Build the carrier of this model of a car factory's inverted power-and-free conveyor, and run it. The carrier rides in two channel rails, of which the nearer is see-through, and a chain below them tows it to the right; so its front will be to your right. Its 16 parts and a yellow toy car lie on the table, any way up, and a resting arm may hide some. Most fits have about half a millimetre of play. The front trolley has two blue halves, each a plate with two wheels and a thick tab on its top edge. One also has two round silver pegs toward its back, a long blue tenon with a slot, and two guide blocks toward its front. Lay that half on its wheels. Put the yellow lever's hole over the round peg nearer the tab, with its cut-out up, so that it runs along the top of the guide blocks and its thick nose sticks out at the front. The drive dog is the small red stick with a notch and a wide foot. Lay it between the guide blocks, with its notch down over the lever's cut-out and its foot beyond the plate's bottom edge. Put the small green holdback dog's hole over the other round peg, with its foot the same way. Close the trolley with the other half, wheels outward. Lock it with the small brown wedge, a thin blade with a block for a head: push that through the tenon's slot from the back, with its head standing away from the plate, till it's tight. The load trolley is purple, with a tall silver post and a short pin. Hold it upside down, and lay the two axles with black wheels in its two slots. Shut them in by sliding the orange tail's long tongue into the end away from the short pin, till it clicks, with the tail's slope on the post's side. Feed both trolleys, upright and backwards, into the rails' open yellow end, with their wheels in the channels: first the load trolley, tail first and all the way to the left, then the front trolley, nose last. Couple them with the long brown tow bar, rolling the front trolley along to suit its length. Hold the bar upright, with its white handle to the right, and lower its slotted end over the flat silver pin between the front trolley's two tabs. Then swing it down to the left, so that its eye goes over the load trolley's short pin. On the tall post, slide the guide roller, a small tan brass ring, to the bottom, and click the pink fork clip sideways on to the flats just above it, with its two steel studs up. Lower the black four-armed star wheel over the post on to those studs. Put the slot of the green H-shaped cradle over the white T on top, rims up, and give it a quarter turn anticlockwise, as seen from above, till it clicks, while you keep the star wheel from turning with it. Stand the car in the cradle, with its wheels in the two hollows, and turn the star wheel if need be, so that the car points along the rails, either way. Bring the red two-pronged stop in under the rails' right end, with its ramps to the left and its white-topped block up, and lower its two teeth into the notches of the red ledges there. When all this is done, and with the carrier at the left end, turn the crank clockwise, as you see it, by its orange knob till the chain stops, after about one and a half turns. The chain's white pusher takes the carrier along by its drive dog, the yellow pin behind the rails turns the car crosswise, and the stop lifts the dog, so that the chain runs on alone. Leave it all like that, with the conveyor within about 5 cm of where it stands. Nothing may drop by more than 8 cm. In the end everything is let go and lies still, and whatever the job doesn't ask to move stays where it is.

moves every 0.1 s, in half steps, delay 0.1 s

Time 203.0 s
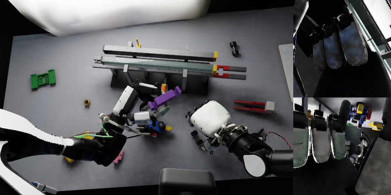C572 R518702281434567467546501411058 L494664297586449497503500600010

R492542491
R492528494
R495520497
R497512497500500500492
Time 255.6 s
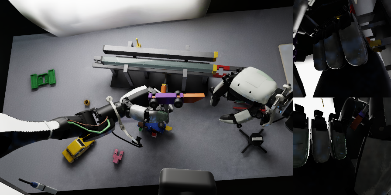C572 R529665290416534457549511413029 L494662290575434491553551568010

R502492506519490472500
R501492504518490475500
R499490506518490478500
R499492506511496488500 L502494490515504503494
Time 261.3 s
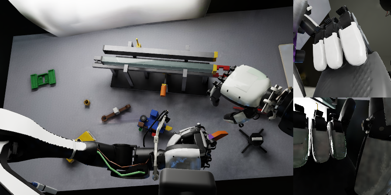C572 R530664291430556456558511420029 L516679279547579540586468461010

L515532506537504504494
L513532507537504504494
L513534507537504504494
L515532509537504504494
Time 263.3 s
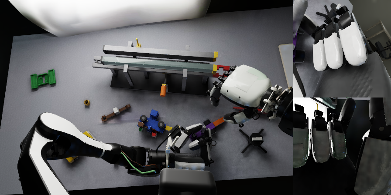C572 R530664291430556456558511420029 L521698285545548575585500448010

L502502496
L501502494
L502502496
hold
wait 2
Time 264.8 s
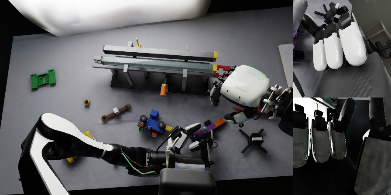C572 R530664291430556456558511420029 L521698284546548575585500448022

L500472503
L500442503
L500422503
L498442501
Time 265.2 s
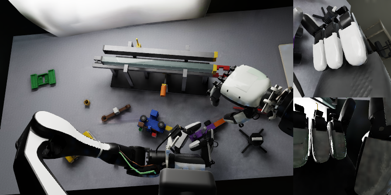C572 R530664291430556456558511420029 L521690284546548575585500447023

L498476501
hold
hold
hold
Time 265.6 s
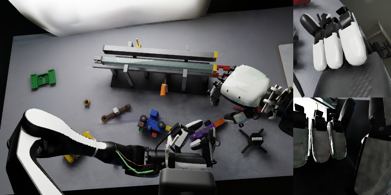C572 R530664291430556456558511420029 L521687284546548575585500447023

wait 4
R515508509499500496500 L500488497489508496500
R528518519500500490500 L500476497478514492500
R549526532501504486500 L498468504482516491500
R559530537500506484500 L498474507487514493500
R558530533500506484500 L498482507490512498500
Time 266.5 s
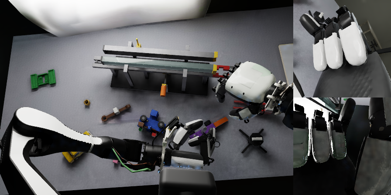C572 R538668295433561457558507419029 L521684283555557561579487440023

R556530534502506483500 L498484507490514500500
R552528530500506484500 L498484507490512500500
R547526526499504486500 L498486507493510501500
R539522522498504488500 L500490503494510499500
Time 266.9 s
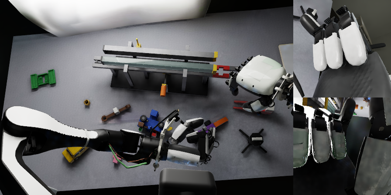C572 R547672301439568460556501417029 L521682284559563550574482435023

R523514515499502493500 L500492503497506500500
R509508505 L498490504493512504500
L498488501485518507500
L498482507488522510500
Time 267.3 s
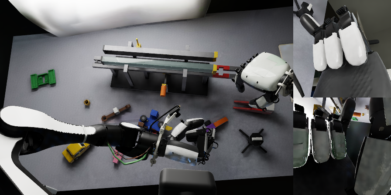C572 R550674303440570460555499416029 L521681283562568539568478430023

L498486507487522513500
L499488508490522516500
L499490508490522519500
L502492506491520520500
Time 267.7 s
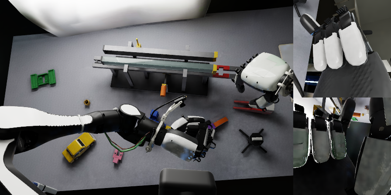C572 R550674303440570460555499416029 L521680283557580520560477423023

L504494505492520522500
L504498502493520526500
L505498503493520529500
L507500502494518531500
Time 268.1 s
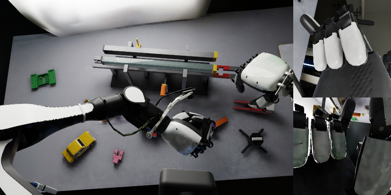C572 R550674303440570460555499416029 L520680284541591507554482418023

L510502502497516531500
L508506501498514533500
L510506500499512534500
L509508498501510530500
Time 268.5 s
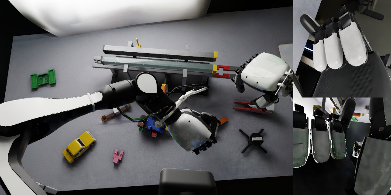C572 R550674303440570460555499416029 L520682284516599500551492414023

L512508498503510529500
L510508497501508523500
L510502497502506509500
L506500498
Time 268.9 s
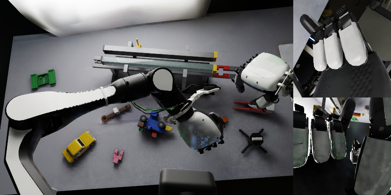C572 R550674303440570460555499416029 L521683284502600501548500412023

hold
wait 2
L504524499
L507548499499500498500
L503552497
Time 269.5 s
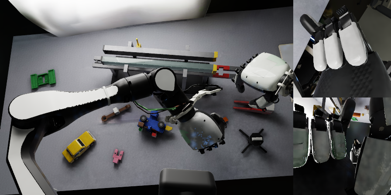C572 R550674303440570460555499416029 L522687284503600501547500412023

L500540497
L502524499
L503518497
L500512497498500501476
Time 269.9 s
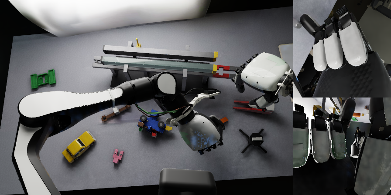C572 R550674303440570460555499416029 L521692284502600501547500412023

L500506497498500501476
L502502499500500500486
L502502499500500500493
L500502497500500500493
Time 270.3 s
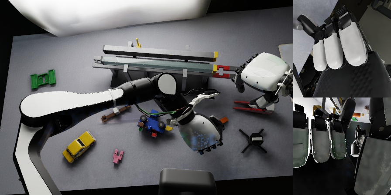C572 R550674303440570460555499416029 L521693284502600501548500412010

L500502497500500500493
L499488498
L497476500
L497452500
L500432503
L503450503
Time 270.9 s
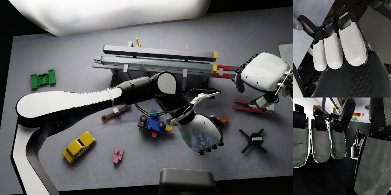C572 R550674303440570460555499416029 L521685284501600500548500412010

L501478502
L498494501
L497496500
L498496501
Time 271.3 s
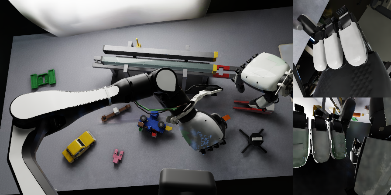C572 R550674303440570460555499416029 L521684284502600501548500412010

hold
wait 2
R520498499501508494500 L515480506501490494493
R543498499500516490500 L532460510500480487493
R566500498499524486500 L538454515499474483493
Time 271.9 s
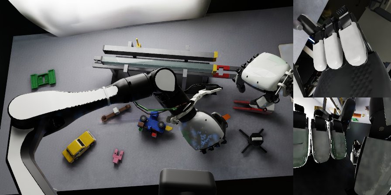C572 R553674303440571462551498414029 L524681285505600501553498415010

R580502500498528481500 L533458515497472484493
R568502498497522484500 L522472511500478490493
R567500500497522484500 L520474512498478491493
R572500500497524484500 L523474512495474491493
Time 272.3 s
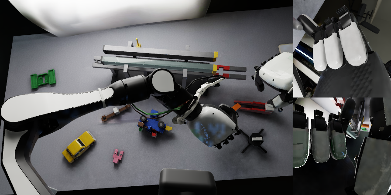C572 R566675303443576470537492407029 L529674287513599500566492425010

R572500503497524484500 L524476514495476491493
R575500501496524483500 L523476515495476491493
R580500500496524483500 L523476515492472491493
R571500502496522483500 L520478515494476492493
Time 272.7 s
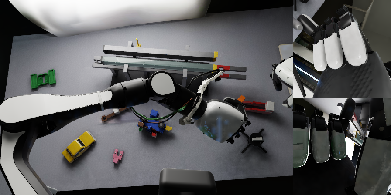C572 R578675303446581477521486403029 L534669290519598498578484439010

R574502502495524484500 L521478514494476492493
R575504501492526484500 L525476515492472491493
R565504501493520485500 L522480511494478492493
R565502501493520485500 L522482511495478494493
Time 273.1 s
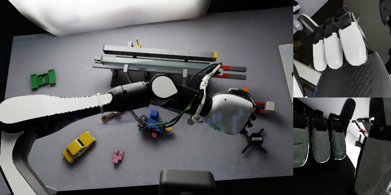C572 R592676303452586482504482402029 L537665293525597497586477454010

R571502502490522485500 L521480514492474494493
R567502503491522486500 L523480512492478494493
R566500505493524488500 L523482512493478495493
R568502504493524488500 L524484514491474495493
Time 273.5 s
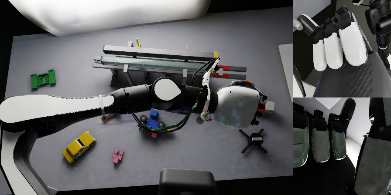C572 R605677302458589483489476403029 L541662296529596496591472471010

R564502502493522488500 L523484512492478496493
R567502503491522486500 L523484512492478496493
R572504503491524486500 L524482517495474497493
R562504504493522488500 L521486514495476497493
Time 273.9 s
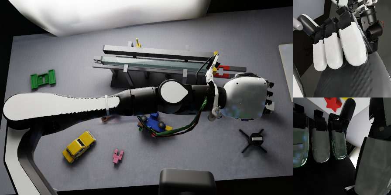C572 R618677302463592485472473408029 L544659300532595495594468490010

R564504502493522488500 L521486516493476498493
R568506501490526488500 L522488521490472498493
R561504502490522488500 L521488519494478499493
R534502503496510493500 L522488521493474501493
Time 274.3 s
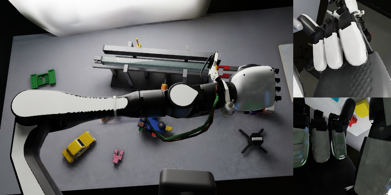C572 R630677302468594485455471415029 L547657304533594496594467508010

R507504505 L525488524490466500493
L527488530493464504493
L528490528494464505493
L526494528494464508493
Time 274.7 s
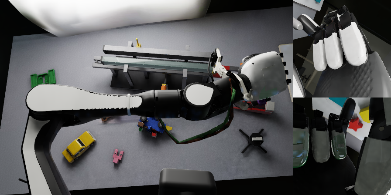C572 R632677303469594485455471416029 L551656310532595497589472536010

L524496529495464509493
L523496528496462511493
L521498529496462511493
L521500526497464513493
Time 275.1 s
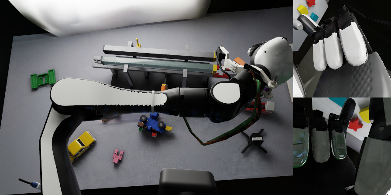C572 R632677303469594485455471416029 L553656316525597500579479557010

L519500526497464513493
L517502525497464513493
L517502525499464514493
L515502521497464515493
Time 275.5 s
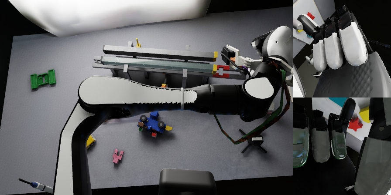C572 R632677303469594485455471416029 L555657321516599502564488576010

L514502520496462514493
L512502518497462513493
L511502517499466511493
L510502510499478508493
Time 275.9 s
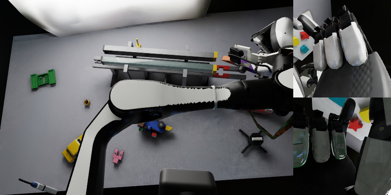C572 R632677303469594485455471416029 L556659325507600501544496590010

L508502506499480506493
L505504509499476506493
L505506509499474508493
L504508505499468508493
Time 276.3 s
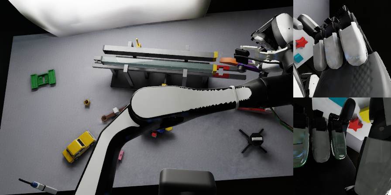C572 R632677303469594485455471416029 L556660327502600501529499596010

L501510502496464508493
L503506497498476507493
L503502497500490503493
hold
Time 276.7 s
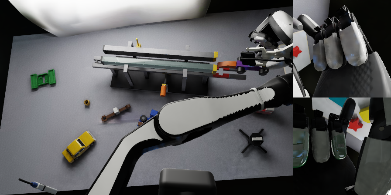C572 R632677303469594485455471416029 L556661327499600499513502599010

hold
hold
hold
hold
hold
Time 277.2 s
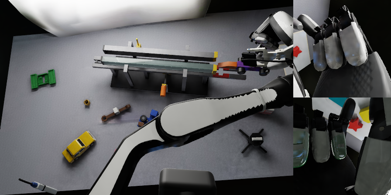C572 R632677303469594485455471416029 L556661327499600499514501599010

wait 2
L481500502
L464498506503500500493
L468498508
L465498511
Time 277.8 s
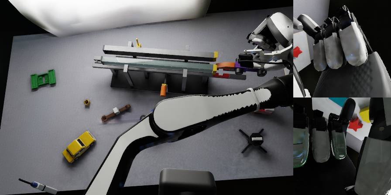C572 R632677303469594485455471416029 L553661327499600500513500599010

L468500508
L468500505
L477500506
L481500505
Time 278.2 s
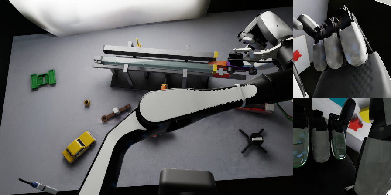C572 R632677303469594485455471416029 L548661328498600500513500599010

L484500503
L483500504498500501493
L481500505
L479500506
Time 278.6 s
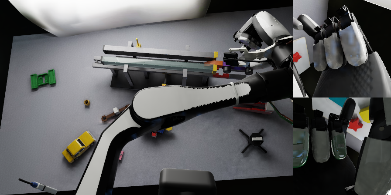C572 R632677303469594485455471416029 L545661328498600500514500599010

L481498505
L487498503
L494498502
hold
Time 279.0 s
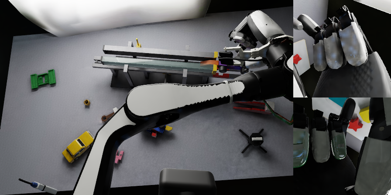C572 R632677303469594485455471416030 L543661329498600500513501599010

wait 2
L491498502
L487498503
L485498504
L485498504
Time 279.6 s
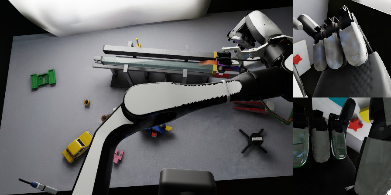C572 R632677303469594485455471416030 L542661329498600499514501599010

L484498503
L484498503
L484498503
L483498504
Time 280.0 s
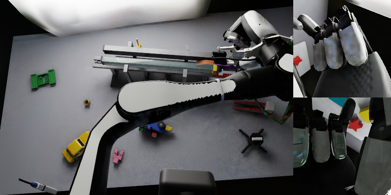C572 R632677303469594485455471416030 L539661329498600499514501599010

L485498504
L483498504
L483498504
L484498503
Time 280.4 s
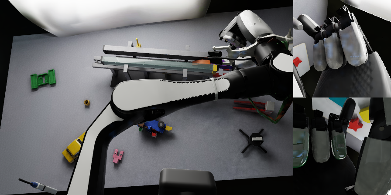C572 R632677303469594485455471416030 L537661329498600499514501599010

L484498503
L484498503
L485498504
L484500503
